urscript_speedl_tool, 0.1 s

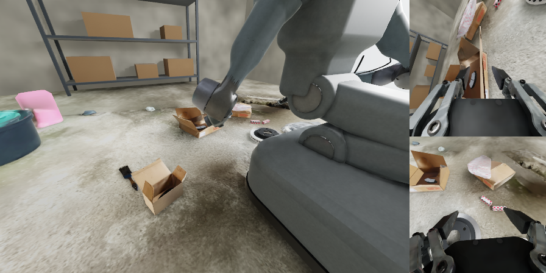R 534 349 1136, -50 62 60, 75 -3 66, 101. L 102 424 998, 15 45 88, 44 76 -47, 50. Camera 569, 0 48 88, 100 0 0

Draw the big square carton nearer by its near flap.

speedl(in_tool([0.000, 0.000, 0.000, 0.00, 0.00, 0.00]), a=5) # right
rq_move(0) # right
speedl(in_tool([-0.001, 0.004, 0.037, 0.00, 0.00, 0.00]), a=5) # left
rq_move(129) # left
